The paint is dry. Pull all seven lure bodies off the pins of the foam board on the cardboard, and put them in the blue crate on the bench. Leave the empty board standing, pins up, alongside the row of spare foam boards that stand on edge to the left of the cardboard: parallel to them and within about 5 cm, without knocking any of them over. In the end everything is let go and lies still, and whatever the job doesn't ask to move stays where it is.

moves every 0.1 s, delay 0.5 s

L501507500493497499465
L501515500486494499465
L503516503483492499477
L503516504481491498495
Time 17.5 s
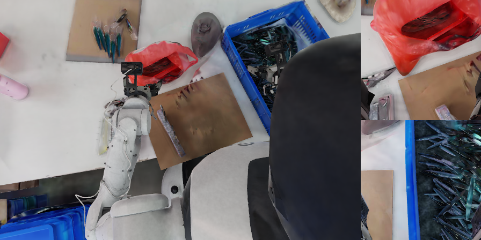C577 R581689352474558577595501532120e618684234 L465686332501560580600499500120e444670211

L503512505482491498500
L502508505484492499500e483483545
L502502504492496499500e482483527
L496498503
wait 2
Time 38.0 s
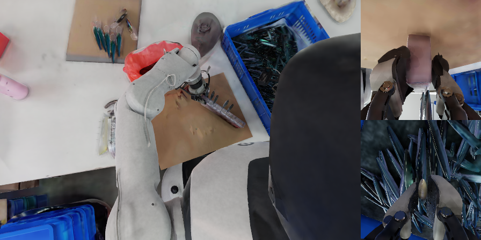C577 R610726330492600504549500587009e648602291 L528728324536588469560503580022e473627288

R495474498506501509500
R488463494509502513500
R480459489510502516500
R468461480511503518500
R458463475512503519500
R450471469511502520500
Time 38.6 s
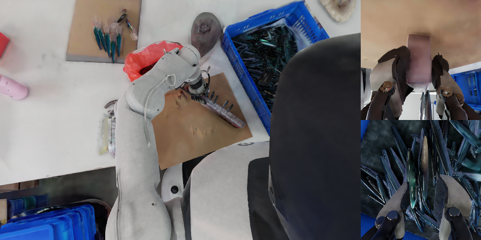C577 R610721329487599508550500587027e654602284 L528728324536588469560503580022e473627288

R445477469512503521500e508607408
R451486466512502518500e500617401
R433487464515502523500e493629395
R413490458517501528500e485632398
R405495455518500529500e475636397
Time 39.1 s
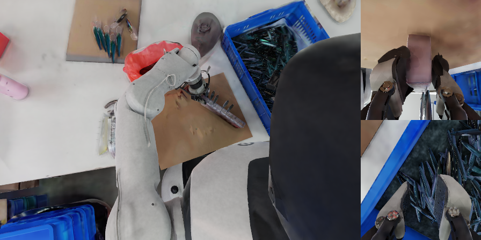C577 R592704319459587528554499584027e669608260 L528728324536588469560503580022e473627288

R431509465506499522500e465631394
R461517502509506516500e455620393
R483523518506512512500e453589414
R490524520502510507500e461552458
R487509515501504504500
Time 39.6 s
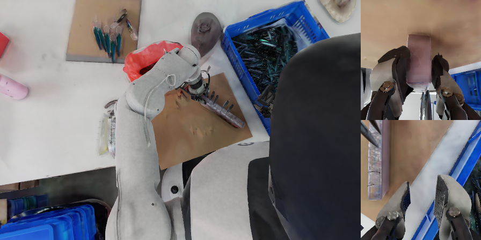C577 R566700304436563544555498583027e669624246 L528728324536588469560503580022e473627288

R487501511
R493500506
R497499502
hold
hold
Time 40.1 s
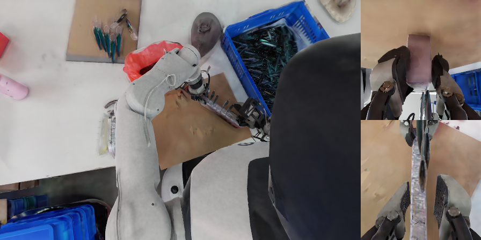C577 R552706308429547553560500580027e656658225 L528728324536588469560503580022e473627288

R499499500500500500473
R498499500500500500473
R498497500500500500485
R499494501500500501492
R500482501501500501492
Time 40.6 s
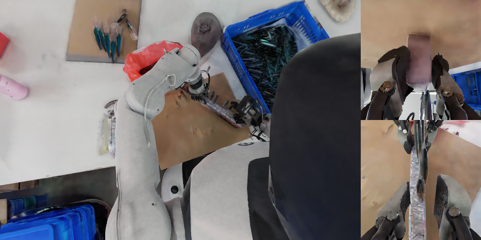C577 R550707310429546553560500580027e654661226 L528728324536588469560503580022e473627288

R500471500501500500492
R516470499500500499492
R533478498498499497492
R547486510495498491492
R552487522493498487492
